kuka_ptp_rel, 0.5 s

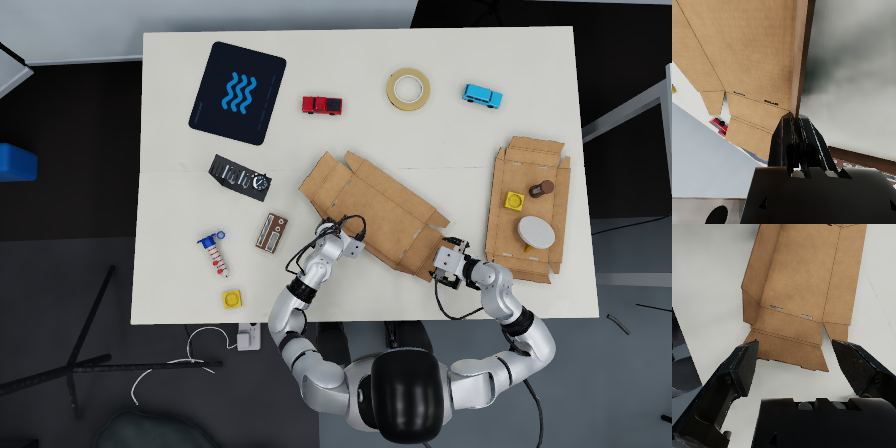R joints -25 -63 9 -36 21 63 53, 257 -142 90, 32 47 -82, 91 -41 11, 80. L joints -48 36 -32 3 59 2 -76, 361 123 40, 45 0 -89, -73 57 -37, 2. Camera 224 109 1222, 11 0 -99, -4 -100 0

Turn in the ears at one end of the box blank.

R: PTP_REL {A1 -8.67, A2 9.57, A3 8.02, A4 -7.93, A5 2.29, A6 18.37, A7 -5.66}
L: PTP_REL {A1 -7.94, A2 -2.61, A3 -4.45, A4 8.51, A5 -2.25, A6 -1.89, A7 -5.65}
L: GRIP(0.0)
